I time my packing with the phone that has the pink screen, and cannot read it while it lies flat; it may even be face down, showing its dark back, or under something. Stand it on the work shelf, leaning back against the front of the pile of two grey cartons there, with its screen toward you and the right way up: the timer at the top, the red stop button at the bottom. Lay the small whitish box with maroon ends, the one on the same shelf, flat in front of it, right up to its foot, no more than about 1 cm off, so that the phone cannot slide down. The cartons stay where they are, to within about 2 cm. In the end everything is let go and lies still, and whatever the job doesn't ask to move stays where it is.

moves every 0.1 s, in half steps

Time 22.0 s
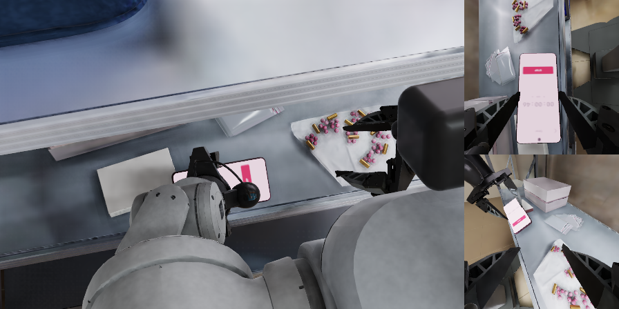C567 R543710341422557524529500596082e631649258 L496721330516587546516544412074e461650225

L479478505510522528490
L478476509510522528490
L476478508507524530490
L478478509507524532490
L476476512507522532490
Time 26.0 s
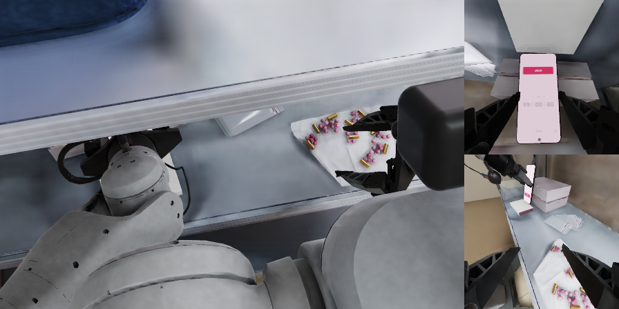C567 R543710341422557524529500596082e631649258 L458708351477566572406505466074e435634242

L492498509501502504490
L492500509501502506490
L494500509499504504490
L494500509
L492498511501502504490
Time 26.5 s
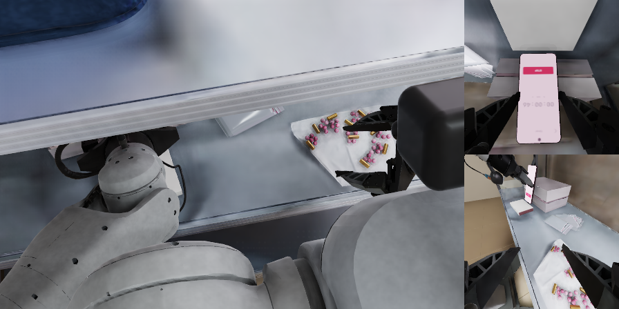C567 R543710341422557524529500596082e631649258 L457708353477565572405502468074e434634243

L492500511
L494500509500502502490
L497498506
L499498504
L499498504
L499498504
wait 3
L498504500
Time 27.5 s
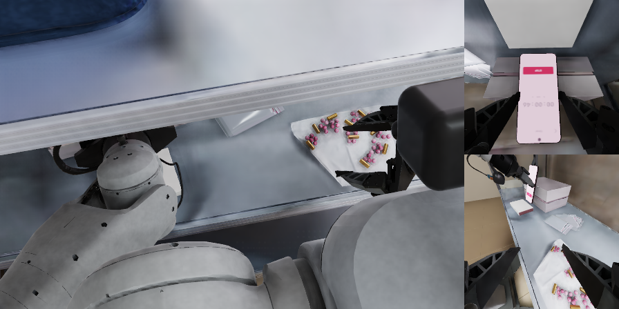C567 R543710341422557524529500596082e631649258 L456709354476565572405500469074e435634244

L496510499500502500490
L496514499
L496514499
L496510499498502498490
L498508502
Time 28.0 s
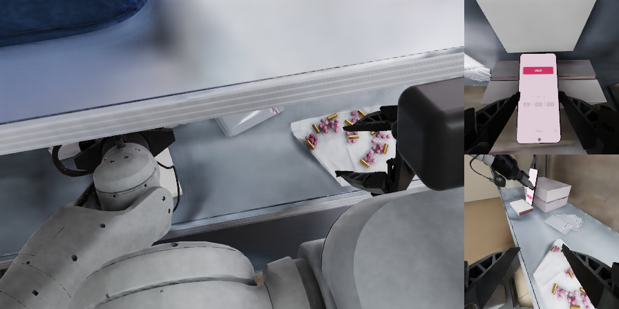C567 R543710341422557524529500596082e631649258 L455712354478566572404501471074e435635244

L494504501
L496506499
L500508498
L501510496
L503510496
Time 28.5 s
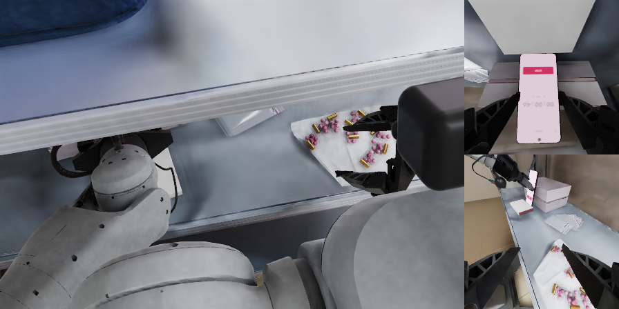C567 R543710341422557524529500596082e631649258 L454713354478565572404501471074e435635244

L503510496
L503510494
L503512494
L503512494
L503510496
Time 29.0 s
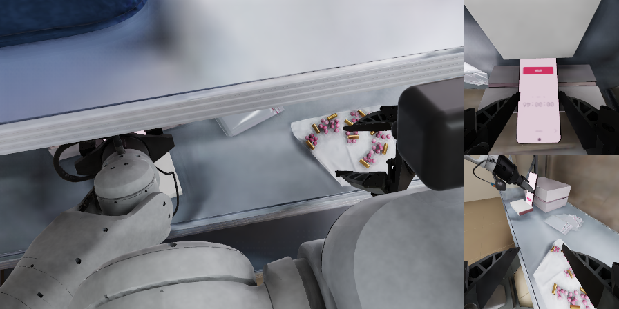C567 R543710341422557524529500596082e631649258 L455715353478566572404501471074e436636244

L500504498
hold
hold
hold
L500502498500500500514
L500502498500500500508
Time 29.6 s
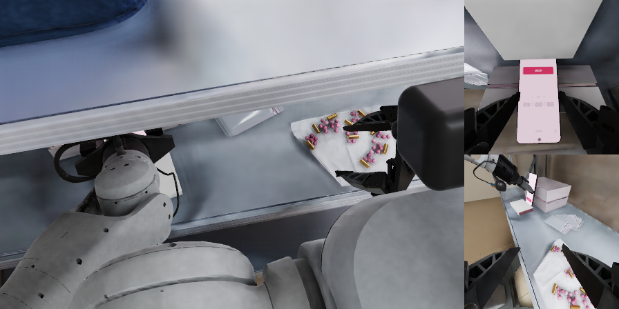C567 R543710341422557524529500596082e631649258 L455716353478565572404501471077e436636244

L500502498500500500507
hold
hold
hold
L505486481
L512470461
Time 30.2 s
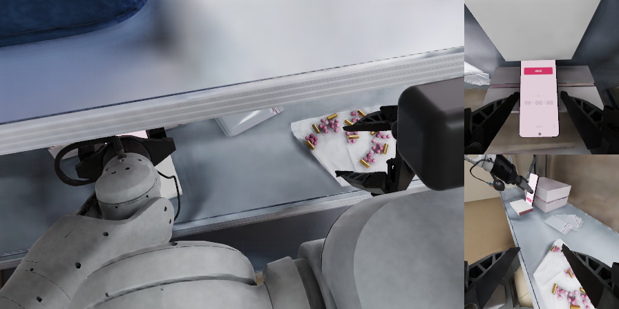C567 R543710341422557524529500596082e631649258 L456714351478565572404501471081e435634242

L512472461
L509484469
L506488473
L506486475
L506486475
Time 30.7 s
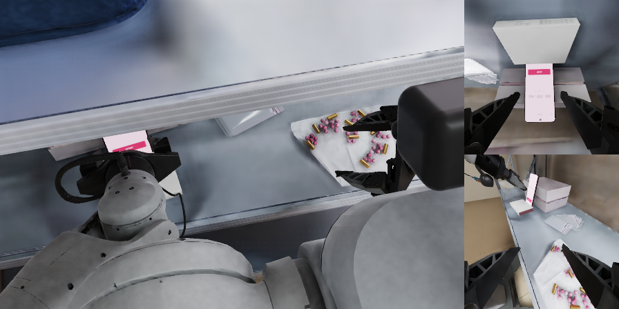C567 R543710341422557524529500596082e631649258 L458710343478565572404501471081e432629239

L506488477
L505490481
L505490483
L505490483
L505492483
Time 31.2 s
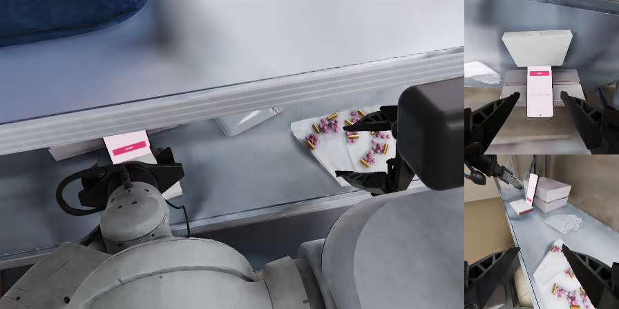C567 R543710341422557524529500596082e631649258 L459708339478566572404501471081e430625237

L505492485
L504494486
L504494488
L504494488
L504494488
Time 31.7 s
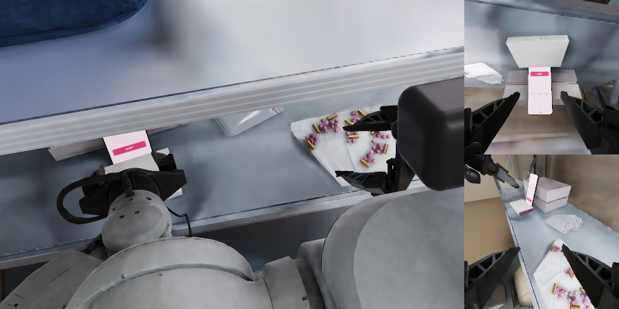C567 R543710341422557524529500596082e631649258 L460706335478565572404501471081e430623236

L504496490
L504496490
L504496490
L504496490
L504496490
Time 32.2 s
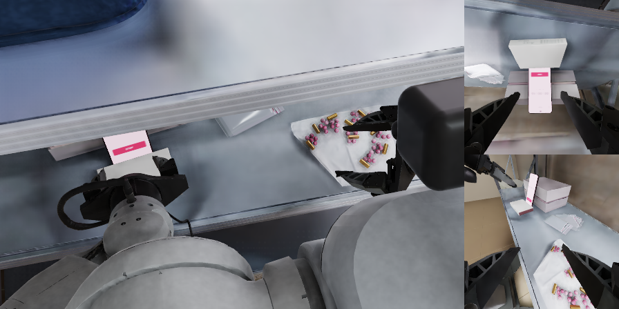C567 R543710341422557524529500596082e631649258 L461705333478565572404501471081e429621236

L504496490
L504498490
L502496490
L502496490
L504496490
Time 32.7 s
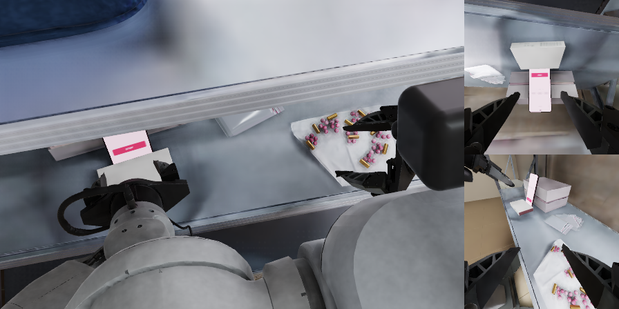C567 R543710341422557524529500596082e631649258 L462704331478565572404501471081e428620236

L503498494
hold
hold
hold
hold
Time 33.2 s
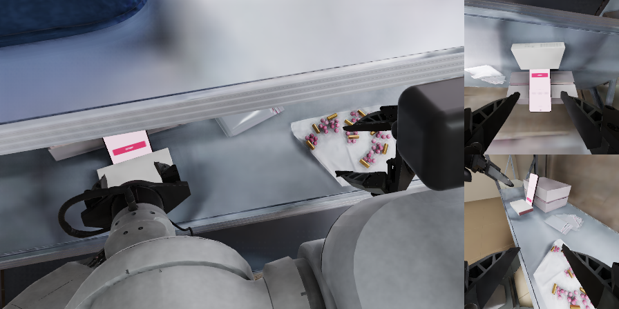C567 R543710341422557524529500596082e631649258 L462704330478565572404501471081e428619235

hold
hold
hold
hold
hold
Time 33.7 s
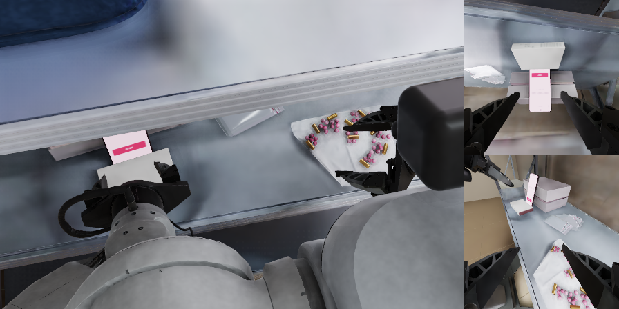C567 R543710341422557524529500596082e631649258 L462704330478565572404501471081e428619235

hold
hold
hold
hold
